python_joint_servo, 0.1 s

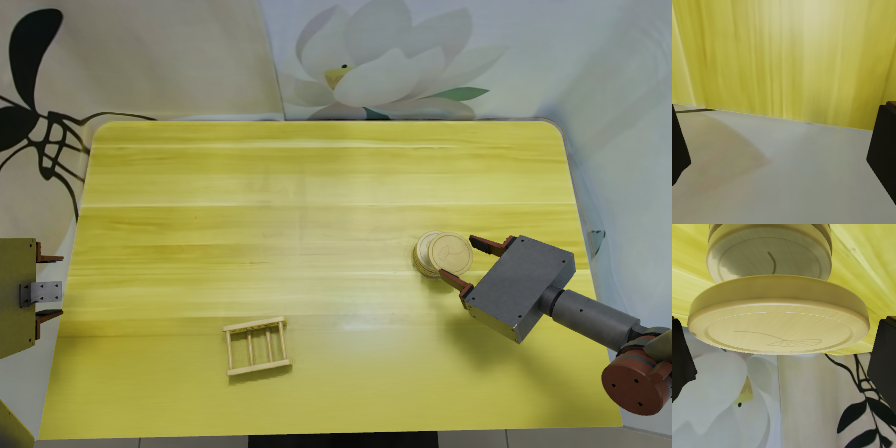R joints 4 95 -68 -111 -9 61 -27, 429 -182 107, 54 56 -64, -71 71 2, 72. L joints 62 98 -94 -120 15 130 90, 385 455 146, 29 1 -96, -96 -1 -29, 72. Camera 273 50 771, 31 -3 -95, -1 -100 3
right.servo_j([0.068, 1.651, -1.193, -1.932, -0.150, 1.060, -0.477])
right.gripper.move(0.072)
left.servo_j([1.075, 1.716, -1.648, -2.086, 0.255, 2.264, 1.564])
left.gripper.move(0.072)

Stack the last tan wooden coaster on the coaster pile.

right.servo_j([0.065, 1.657, -1.194, -1.928, -0.120, 1.063, -0.502])
right.gripper.move(0.061)
